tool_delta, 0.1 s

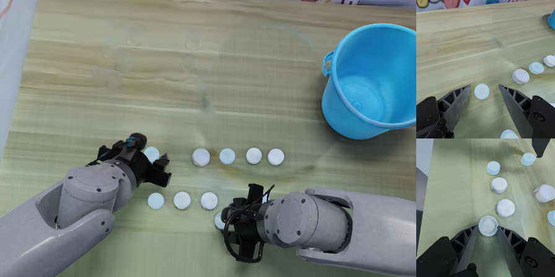R 39 848 74, -49 87 10, 20 0 98, 31. L -111 826 210, 25 80 54, 92 -3 -39, 54. Camera 862, 1 96 28, 100 -1 0

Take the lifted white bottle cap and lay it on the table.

R507497485506504510469 L513513488492508499501
